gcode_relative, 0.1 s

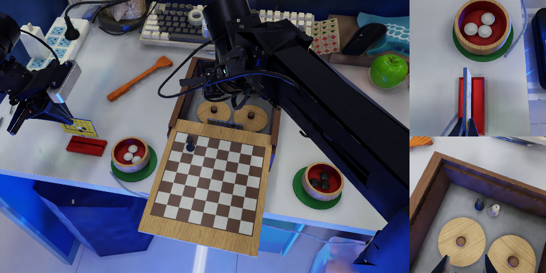R 527 -4 142, 59 18 -79, 29 -96 0, 24. L 440 282 93, -3 -57 -82, -100 5 0, 3. Camera 75 -28 605, 57 8 -82, 13 -99 0

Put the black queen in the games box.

T1 G91 G1 X-13.0 Y3.4 Z2.1 A0.0 B0.0 C0.0 S25.8
T2 G91 G1 X0.0 Y0.0 Z0.0 A0.0 B0.0 C0.0 S0.0
